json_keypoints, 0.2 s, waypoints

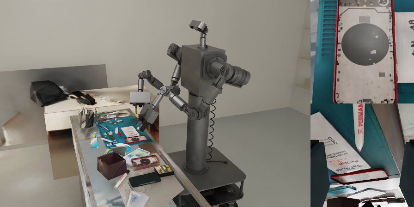R 399 -153 94, 23 55 -80, -93 38 0, 42. L 468 84 89, 57 0 -82, 1 -100 1, 68. Camera 946 1675 856, -32 -88 -34, -94 34 0
{"right": {"points": [371.9, -219.1, 190.3, 427.5, -164.7, 93.8, 370.5, -141.5, 93.7]}, "left": {"points": [400.2, 84.0, 187.7, 468.5, 39.7, 89.3, 468.0, 127.4, 88.5]}}

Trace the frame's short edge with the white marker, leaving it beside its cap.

{"right": {"points": [373.1, -219.4, 184.6, 425.1, -163.3, 88.4, 376.0, -143.2, 88.2]}, "left": {"points": [404.4, 83.0, 181.6, 472.7, 31.7, 83.1, 472.2, 133.3, 82.4]}}
